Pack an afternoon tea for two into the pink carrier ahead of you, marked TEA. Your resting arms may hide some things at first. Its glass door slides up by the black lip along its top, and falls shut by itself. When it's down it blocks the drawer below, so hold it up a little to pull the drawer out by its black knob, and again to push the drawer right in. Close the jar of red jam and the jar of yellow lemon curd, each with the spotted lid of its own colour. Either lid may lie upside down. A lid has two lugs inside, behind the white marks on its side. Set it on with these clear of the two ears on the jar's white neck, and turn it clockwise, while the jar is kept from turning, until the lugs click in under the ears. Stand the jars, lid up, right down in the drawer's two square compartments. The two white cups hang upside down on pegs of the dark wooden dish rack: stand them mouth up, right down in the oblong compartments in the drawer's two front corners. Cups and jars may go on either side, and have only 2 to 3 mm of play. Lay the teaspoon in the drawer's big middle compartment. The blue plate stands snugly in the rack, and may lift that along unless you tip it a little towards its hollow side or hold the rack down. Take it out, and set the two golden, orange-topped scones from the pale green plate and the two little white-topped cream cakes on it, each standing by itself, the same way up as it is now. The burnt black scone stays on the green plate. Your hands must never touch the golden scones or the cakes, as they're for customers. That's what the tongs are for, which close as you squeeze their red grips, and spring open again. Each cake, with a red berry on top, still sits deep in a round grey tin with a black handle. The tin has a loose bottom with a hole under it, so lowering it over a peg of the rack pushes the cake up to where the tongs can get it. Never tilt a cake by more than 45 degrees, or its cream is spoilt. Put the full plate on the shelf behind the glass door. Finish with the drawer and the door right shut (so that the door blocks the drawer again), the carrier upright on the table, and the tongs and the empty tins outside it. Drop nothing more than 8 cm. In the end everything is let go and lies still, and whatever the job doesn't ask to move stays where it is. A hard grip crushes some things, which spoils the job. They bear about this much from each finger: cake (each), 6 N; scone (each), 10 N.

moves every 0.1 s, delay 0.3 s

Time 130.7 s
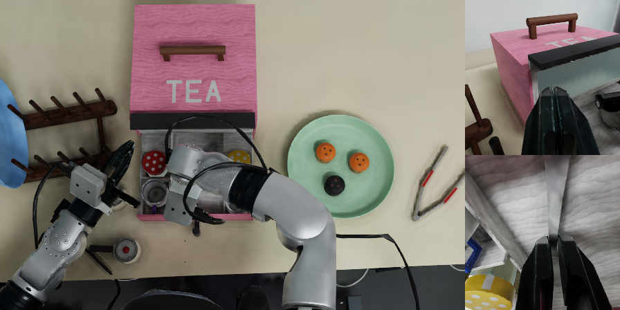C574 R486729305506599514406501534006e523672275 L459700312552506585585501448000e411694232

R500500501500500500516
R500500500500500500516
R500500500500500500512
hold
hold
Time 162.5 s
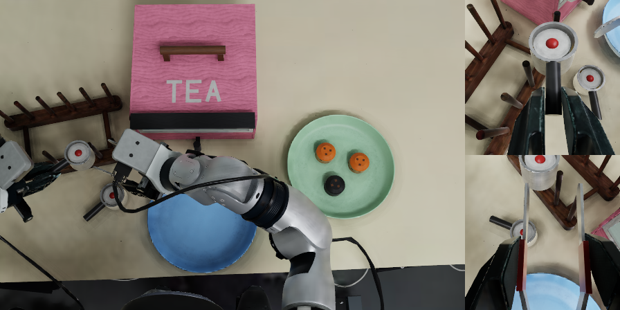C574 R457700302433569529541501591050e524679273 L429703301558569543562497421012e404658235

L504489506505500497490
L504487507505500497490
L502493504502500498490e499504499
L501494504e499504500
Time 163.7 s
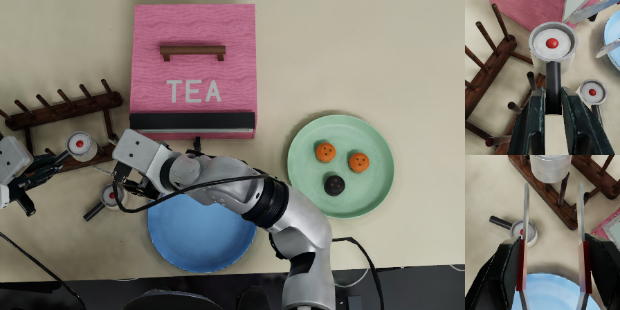C574 R457700302433569529541501591050e524679273 L430700304560564548563499423012e404658235

L501497501
L502495503501500501490
L505496506501498501490
L507499508500495501490
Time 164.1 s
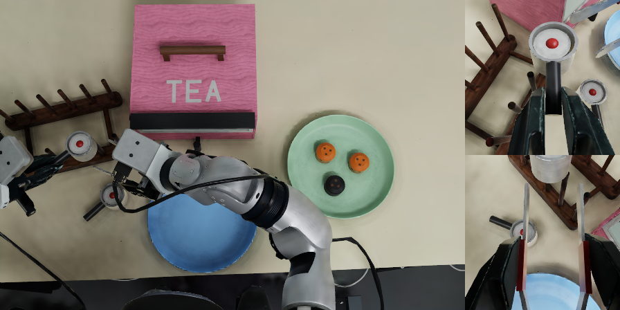C574 R457700302433569529541501591050e524679273 L430700304560564548563499423012e404658235

L507504508499494499490
L505509506498493499490
L503508502498496499490
L501505500
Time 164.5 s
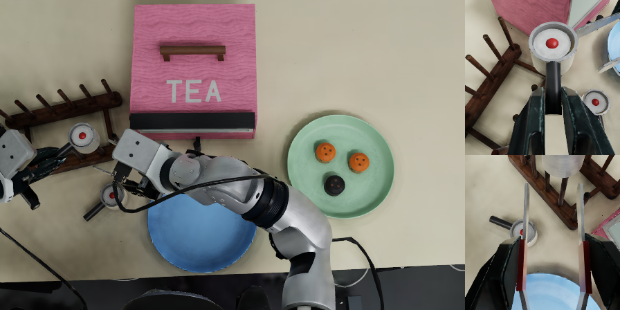C574 R457700302433569529541501591050e524679273 L432698306559563551565501424012e404659235

hold
hold
hold
hold
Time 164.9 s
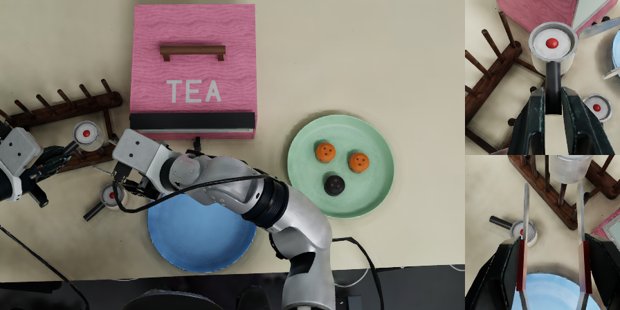C574 R457700302433569529541501591050e524679273 L433700307557563552569499427012e404661236

hold
L500501500500499501490
L499502500500497501490
L499505500500496500490
L500504501500496499490
L502503502
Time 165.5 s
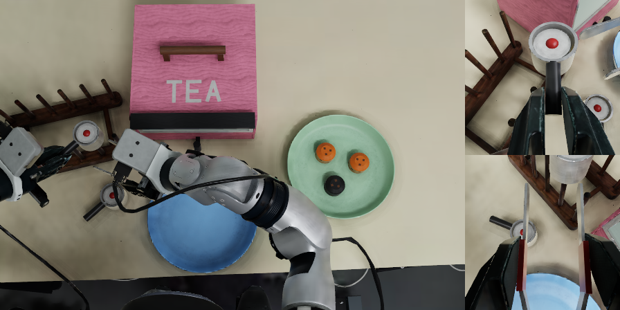C574 R457700302433569529541501591050e524679273 L433700307556564553569499428012e404662236

L502505501
L501505500
L500505500
L500507500
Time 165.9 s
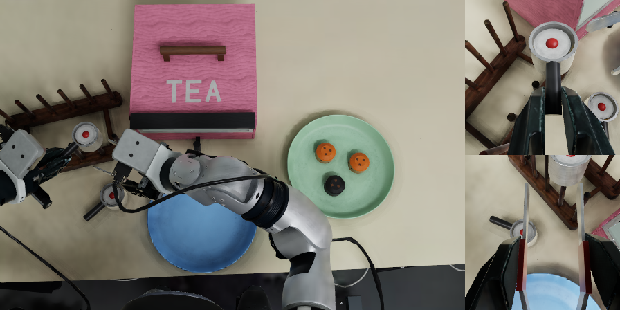C574 R457700302433569529541501591050e524679273 L433703307554564555572499431012e404662236

L500506500
L500506500
L500507500
L500506500
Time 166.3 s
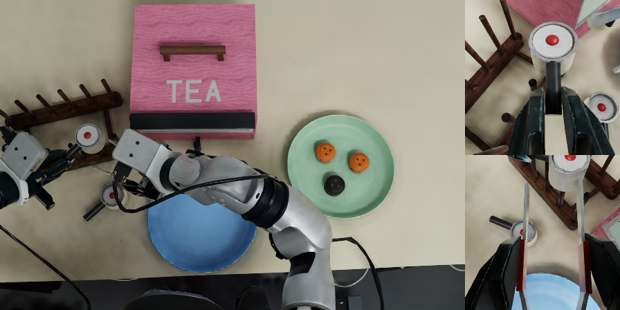C574 R457700302433569529541501591050e524679273 L433704307554564555572498431012e403663236

L499506501
L499507501
L499507501
L499506500
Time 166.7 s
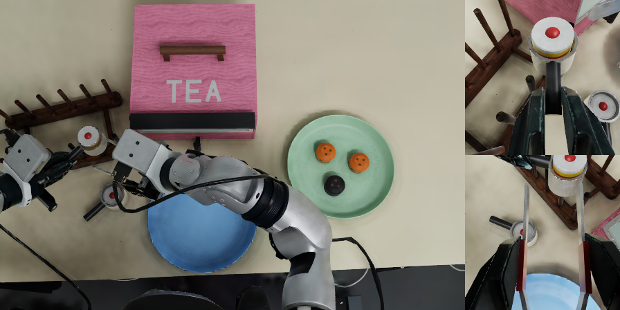C574 R457700302433569529541501591050e524679273 L433707307555564554572498430012e403665236

L499505500
L499503500
L499502500
hold
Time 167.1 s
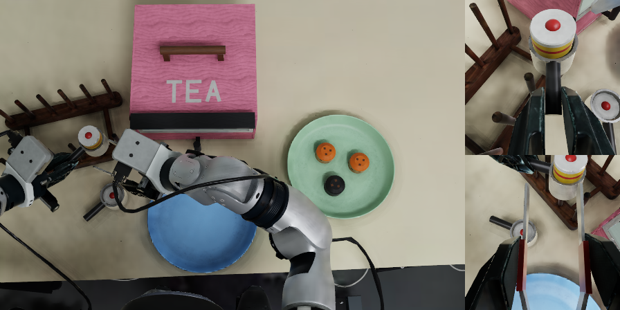C574 R457700302433569529541501591050e524679273 L434709307555564554572498430012e403667236

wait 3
R498502502500502499500
R496503504500504499500
R493505509499508498500
R491507512499511498500
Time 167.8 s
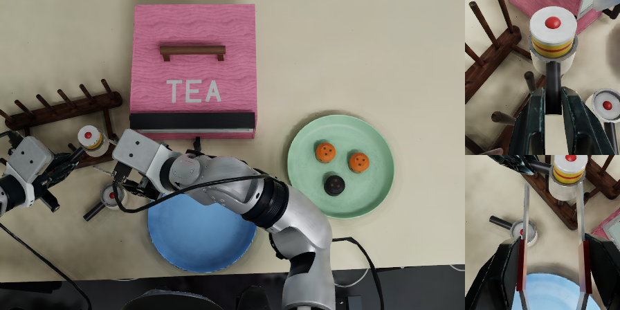C574 R457700302433569529541501591050e523679273 L433709307554564555572499430012e403667236

R488507513499510498500e487495501
R488506513500507499500e490490503
R488505511500504499500
R488506508
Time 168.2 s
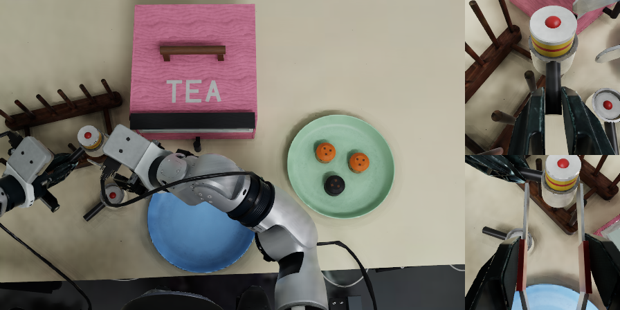C574 R454701304436569534548501588050e519680273 L433709307554564555572498430012e403667236

R491504507
R494504506
R497503503
R498502502
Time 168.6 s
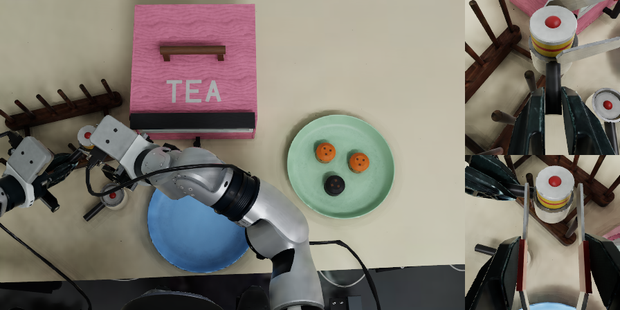C574 R449702309439570538553501585050e515677274 L433709307554564555572498430012e403667236

R499501501500499499490
hold
R500501500500499499491
R500501500500500500494
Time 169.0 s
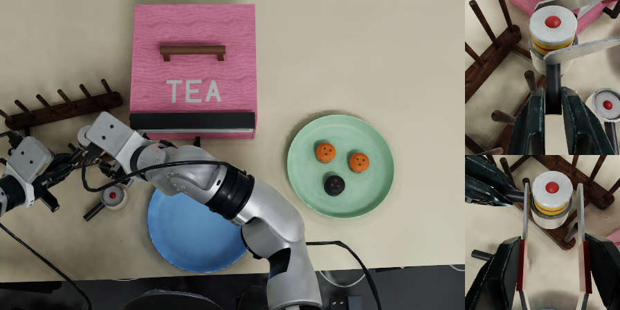C574 R448703310440570538554501584049e514676274 L433709307554564555572498430012e403667236

R500501500500500500495
hold
hold
R500501500500500500506
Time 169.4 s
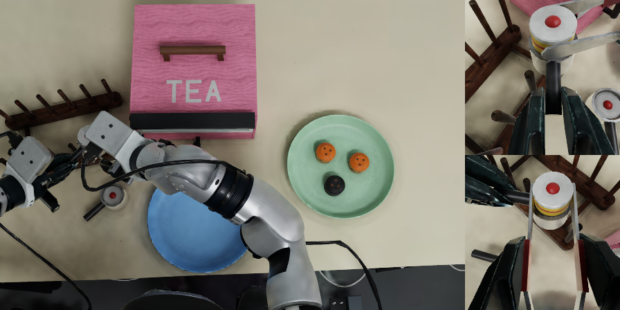C574 R448703310440570537553501585043e514675274 L433709307554564555572498430012e403667236

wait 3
R500496499
R500492499
R502483495500497502500
R502475492499494504500
R512477483499487508500 L500496500
R520484475498481511500 L500491500
R533498472499478511500 L500481500
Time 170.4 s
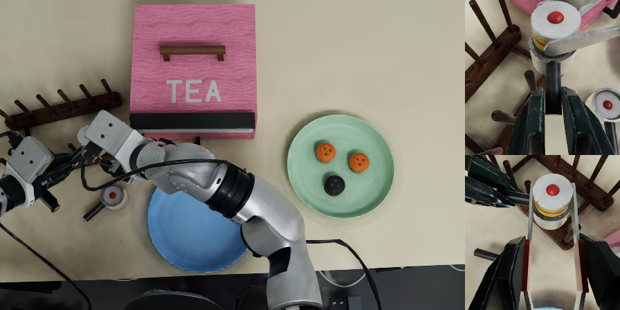C574 R449701310439570537552501585043e515675275 L433709307554564555572498430012e403667236

R539506472501476510500 L502473500
R546514476505476507500 L503469499
R547516479507475504500 L504468499
R548517484510474500500 L502473495498503499490
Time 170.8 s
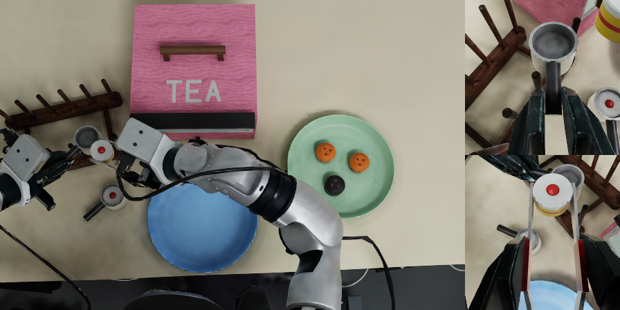C574 R456697303427564524537508592043e527676274 L432707308553565555573500431012e403665236

R550519488512474496500 L502477491497505500490
R549519498513476491500 L495487481497505500490e494522487
R548519508514478488500 L486492473497505502490
R534519512511484489500 L474507466500500504490
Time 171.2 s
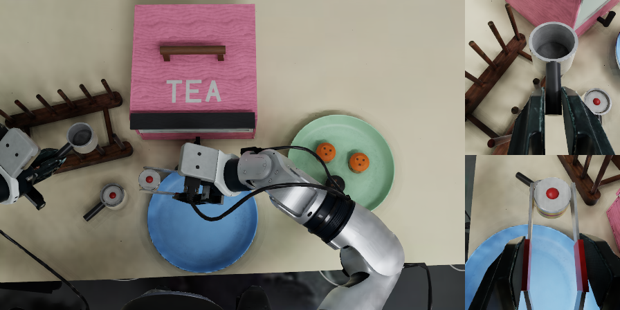C574 R475704296420560506511505599043e547677265 L431699306552567553572499431012e405656235

R523519513509489491500 L469517465504495503490
R508521509505495495500 L466532468506489502490
R500523506503498498500 L468539475508486502490
R498524503 L477540484508488502490
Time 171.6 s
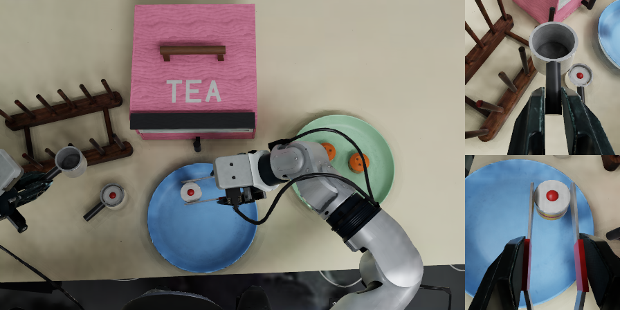C574 R491712295429570494483492598043e552675261 L427699297556569546569493428012e403666228

R500524504 L484541489505490502490
R502518504 L492537494502495502490
R502513504 L497534496
R502506504 L501525498
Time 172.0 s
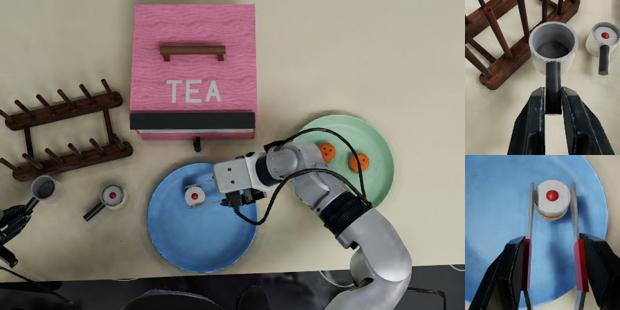C574 R492721296433573491476490597043e549678262 L415714286546564562582497442012e407680212

R502504503 L501519497
R503503502 L502511497
R503502502 L502505498
R503502502 L503502499
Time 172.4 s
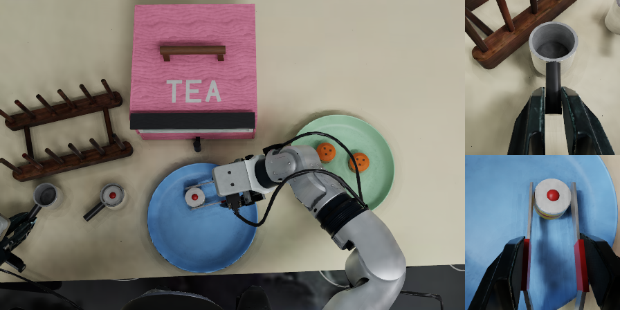C574 R491725296432573492476488596043e548680262 L413725286543563565584499446012e409685211

R503502502 L503501499
R503502502 L502501499
R503502502 L502501499
R502501502 L502501499
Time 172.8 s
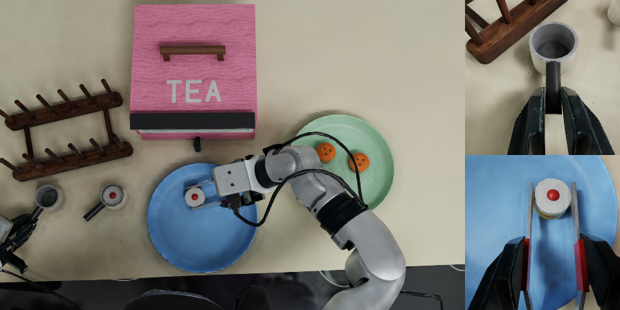C574 R491725296432573492476488596043e548680262 L413726285543564564584499445012e409686211

R502501501
hold
hold
hold
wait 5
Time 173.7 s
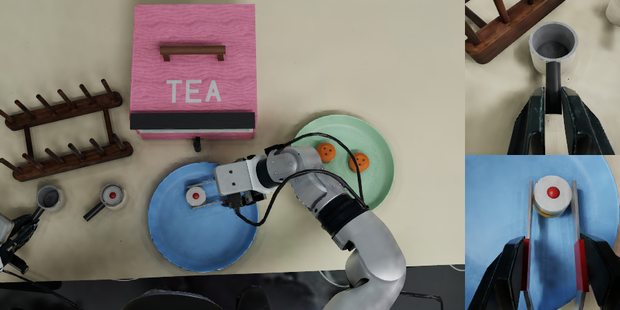C574 R492726297432573493478489597043e549681262 L413727285543564564583499445012e409686211

R499500500498500503500 L500500500500500500520
R500501500496501506500 L500500500500500500520
R499500500497501505500 L500500500500500500515
R499500499498500503500
R499500499499500501514 L498497496
R498500499 L496494493
R497499498500499501496 L495486490501501500500
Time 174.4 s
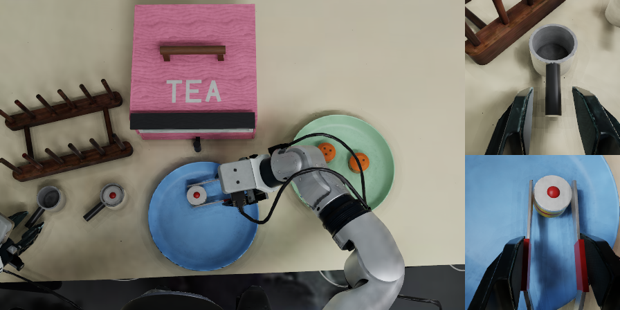C574 R492726297429570492479490597043e548682262 L413727285543564564583499445030e409686211

R497498498500499501491 L496479489503502499500
R497493499500499501494 L512479493506505498500
R497489499 L527482499508509497500
R498479500 L547491505508513496500
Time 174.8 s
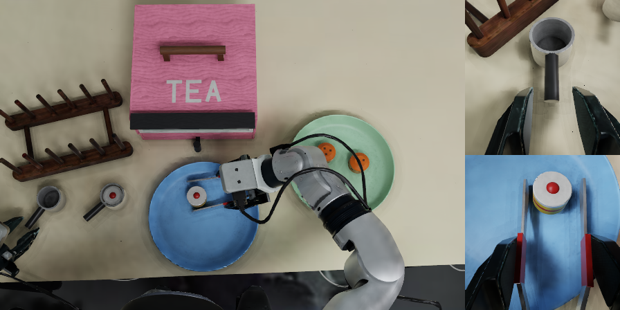C574 R493727297429570492480491597052e548682261 L412725282543565563583499444030e409684209

R498471500 L557499507506515496500
R495466499500501502507 L551504505503512496500
R492466496499502503500 L538505503502509498500
R480471493496507506500 L520505500500505499500
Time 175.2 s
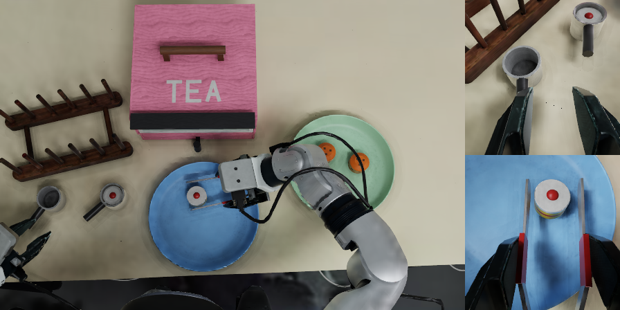C574 R493723297430571492480491597050e549680261 L422720281552558562576501435030e410684206

R468475490493512508500 L509503500
R452477494491520508500 L503502499
R442477499491525508500
R439477506492528503500
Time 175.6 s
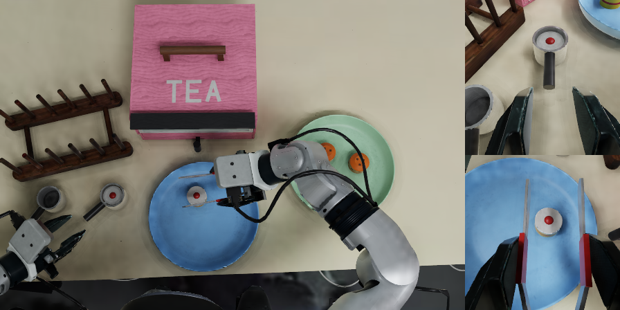C574 R489713296427568494485493599050e550676262 L434721282560555558569501428030e411686208

R442478512494529498500
R449482514496527493500
R456488515498526490500e429502513
R472494515499521490500e445498506
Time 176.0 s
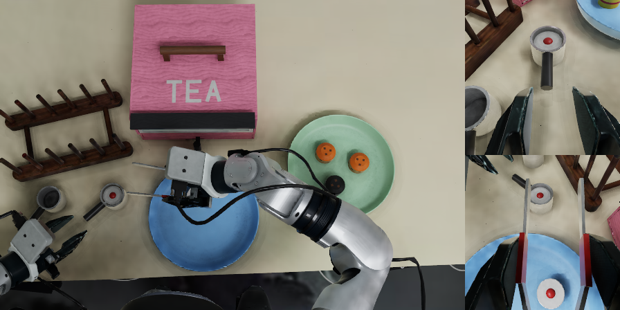C574 R467705297422561511515502599050e541679267 L434721282560555558569501427030e411686208

R483497512500515491500
R497499512501509494500
R498499504500503498500
R500499502
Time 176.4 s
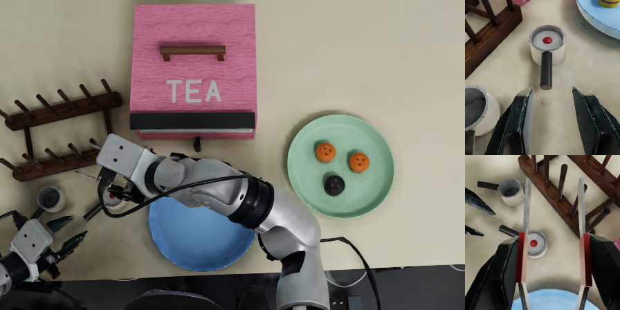C574 R451701301433569528540501592050e520679273 L434721282560555558569500427030e411686208

R499497501
R499497501
R499497500
R499498500
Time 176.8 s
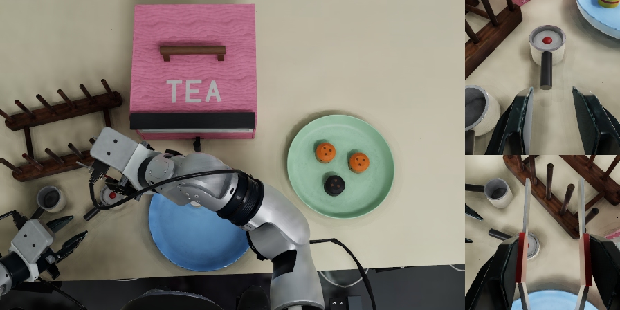C574 R451701303437571531545500589050e516678274 L434721282560555558569500427030e411686208

hold
hold
hold
L502503504500500501500
L505506508499500501500
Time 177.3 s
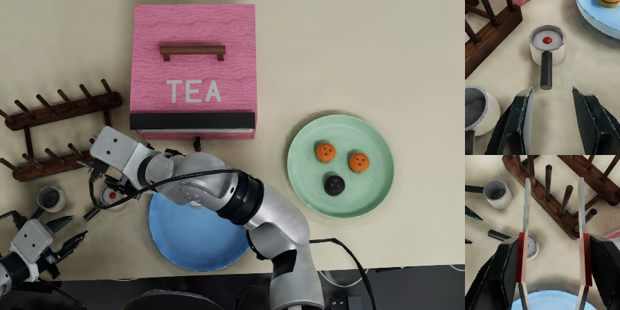C574 R451701303437571532545500589050e516678274 L434721282560555558569500427030e411686208

L508510512498500502500
L510514513496499503500
L509515512496499503500
L508514509496499503500
L505510505497500502500
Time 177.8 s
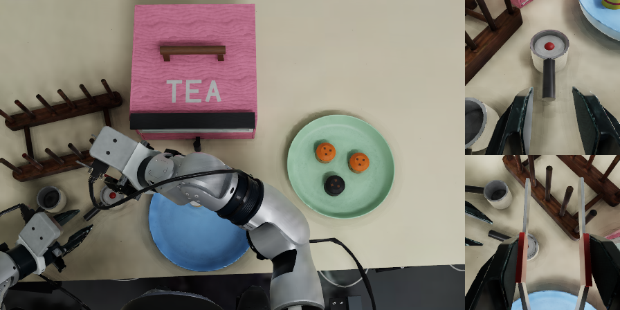C574 R451701303437571532545500589050e516678274 L437723285560556557569502427030e410687211

L502507503
L500503501499499500470
L499502501500499500470
L499501500500499500484
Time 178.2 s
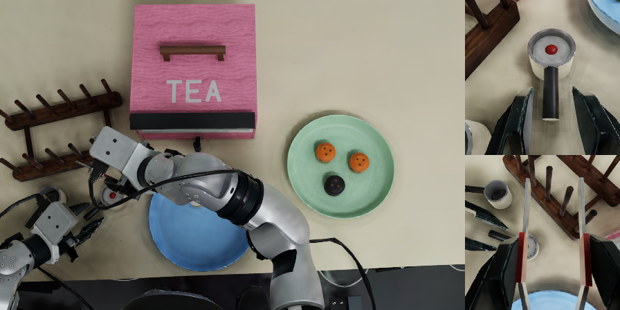C574 R451701303437571532545500589050e516678274 L440726288558560555569501427030e410689215

L499501500500500500490
L499501500500500500490
L499501500500500500490
hold
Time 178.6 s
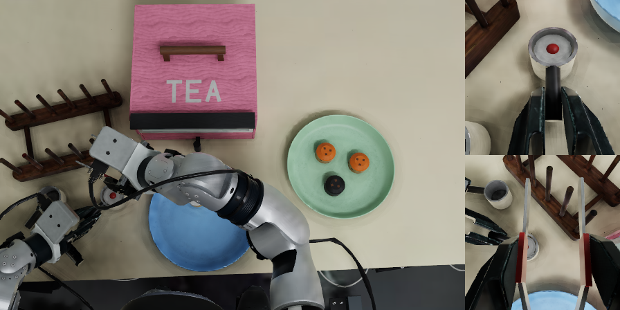C574 R451701303437571532545500589050e516678274 L440727288557560555569501428012e410689216

hold
hold
hold
L500496500
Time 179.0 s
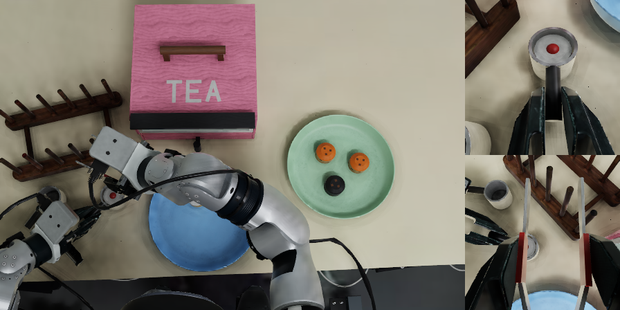C574 R451701303437571532545500589050e516678274 L440727288558560556569501428012e410689216

L500491500
L499481500
L500472501
L494467504499501500490
L487468506497502502490
L475471506495501503490
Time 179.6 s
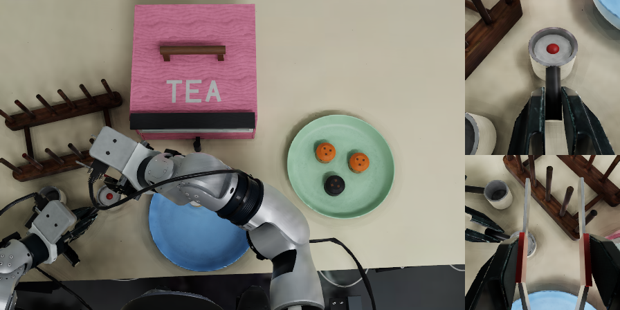C574 R451701303437571532545500589050e516678274 L438725288556562555570501428012e409687216

L468473507494500503490
L465471505495497501490
L466468504496496500490
L474462506501496496490
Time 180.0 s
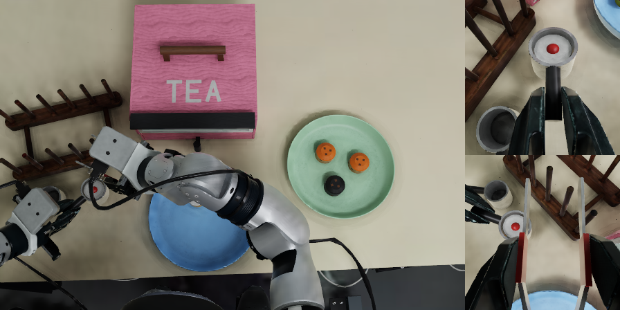C574 R451701303437571532545500589050e516678274 L432716289553568550568501427012e405681219

L479457509505496494490
L490460517510496493490
L497463524512495494490
L508475528511497495490
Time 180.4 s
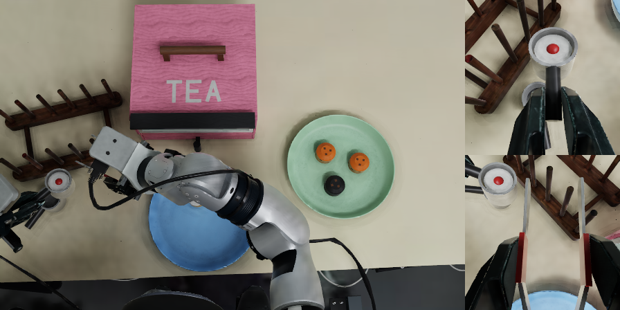C574 R451701303437571532545500589050e516678274 L421707291550572549571497430012e403674222

L513486528507498496490
L516499523503499498490
L515507518
L510510511
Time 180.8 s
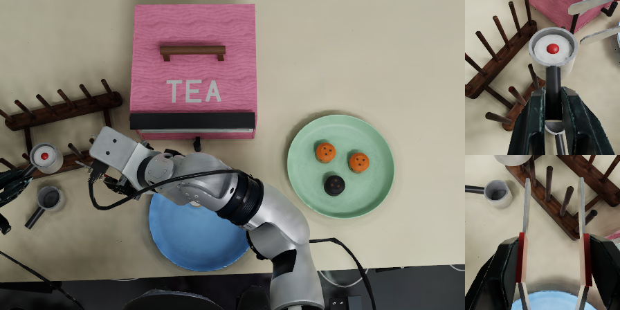C574 R451701303437571532545500589050e516678274 L420697299552562559575501433012e403674225

L508507508e501507506
L504501505e501506503
L501497504
L500496502
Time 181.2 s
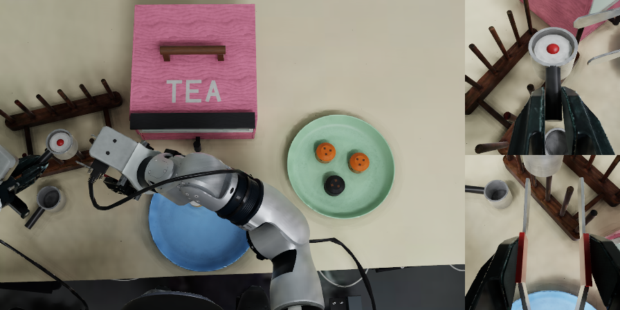C574 R451701303437571532545500589050e516678274 L425700304552562559575500434012e403674230

L500494502
L500493503503501500490
L501493503503501500490
L500494503
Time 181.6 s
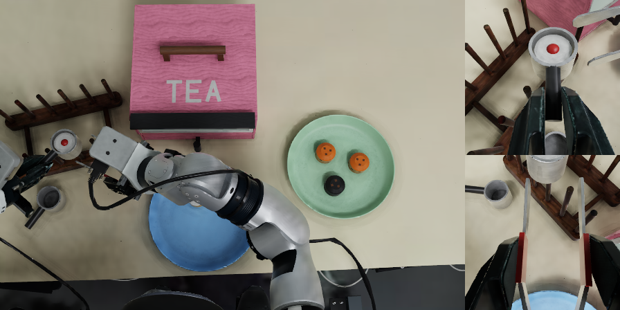C574 R451701303437571532545500589050e516678274 L426701304552562559575499434012e403675231

L500496501
L500497501
L500498501
hold
hold
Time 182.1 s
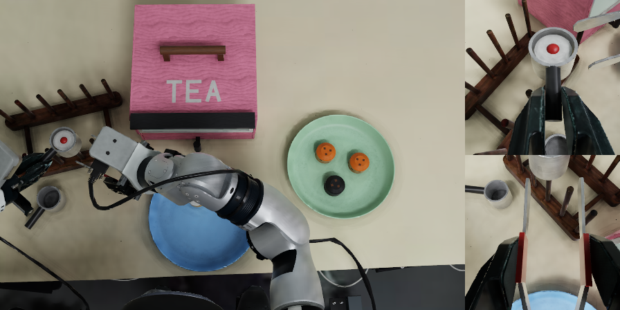C574 R451701303437571532545500589050e516678274 L426700305552561560575500434012e403675231

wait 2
L500502500
L499503500
L499506500500499499490
L498508500
L499508500
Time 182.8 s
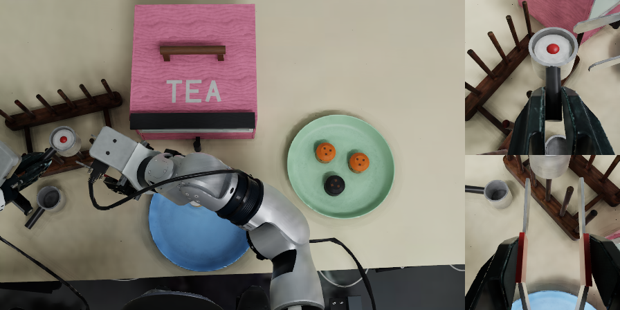C574 R451701303437571532545500589050e516678274 L426700305553560560575501434012e403675231

L498508500
L499509500
L499508500
L499508500
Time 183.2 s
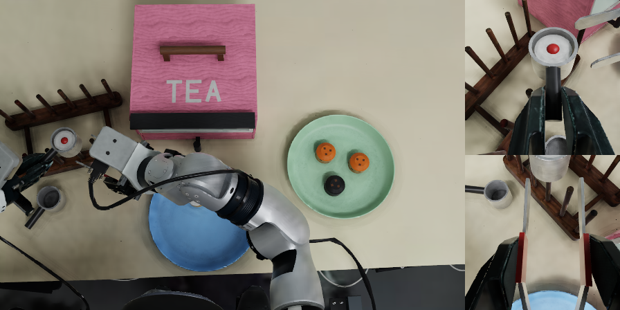C574 R451701303437571532545500589050e516678274 L425701305553560560575500434012e403676230

L499508500
L499508500
L499508500
L500509500
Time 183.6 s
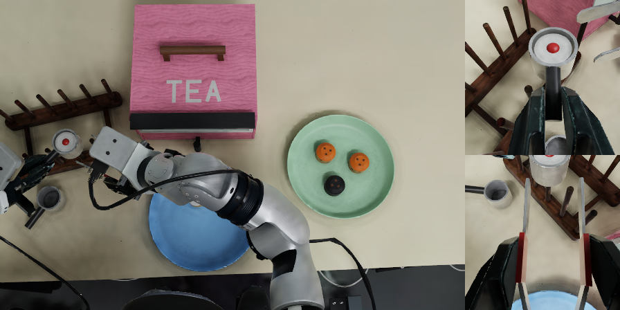C574 R451701303437571532545500589050e516678274 L425704305553560560575500434012e404678230

L500508500
L500508500
L500509500
L500508500
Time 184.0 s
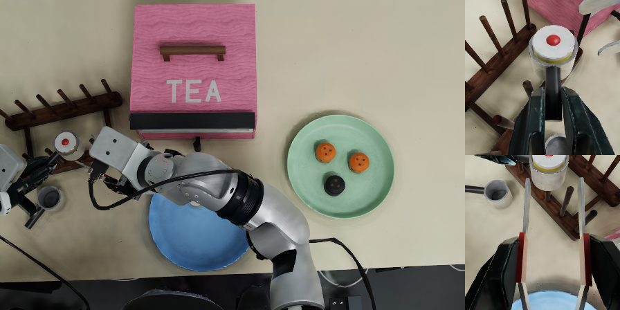C574 R451701303437571532545500589050e516678274 L425706305553560560575500434012e404679230

L500506500
L500506500
L500505500
L500503500
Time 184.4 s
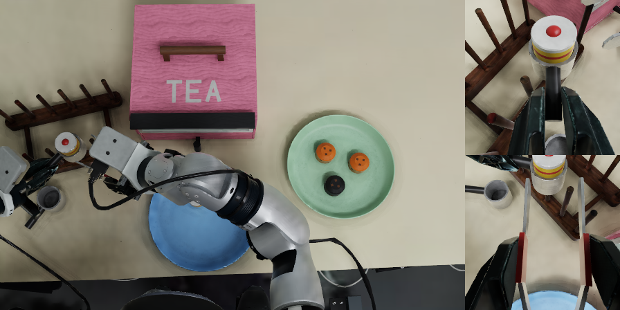C574 R451701303437571532545500589050e516678274 L425709305553560560575500434012e404680230

hold
hold
R497501501
R494503501499500502500
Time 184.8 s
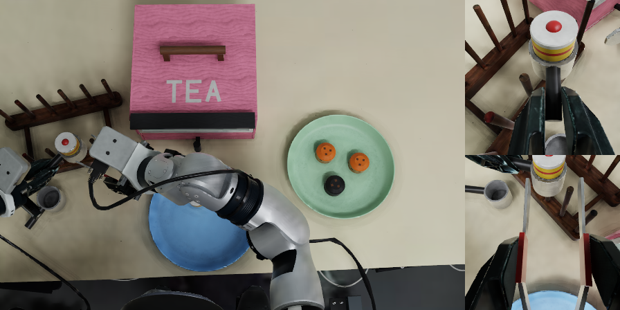C574 R451701303437571532545500589050e516678274 L425710305553560560575500434012e404680230

R490506503498499503500
R487508505498499505500
R485508507498499503500
R484505508
R487504509
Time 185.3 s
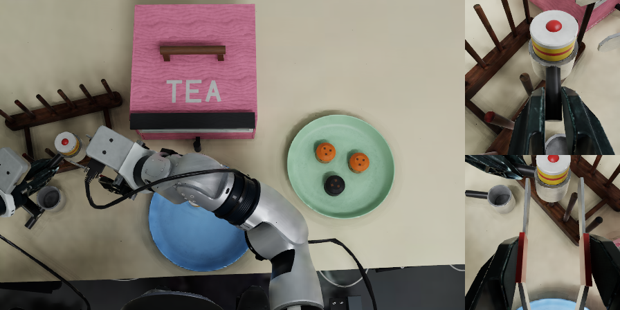C574 R448701303435569530544502590050e515678274 L425710305553560560575500434012e404681230

R489504508
R492504507
R494503506
R497502505
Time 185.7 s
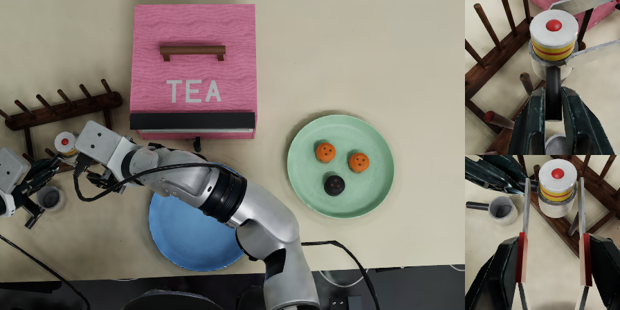C574 R442703306433568529543504590050e512676274 L425710305553560560575500434012e404681230

R499501503
R500501502500500500490
hold
R500501501500500500491
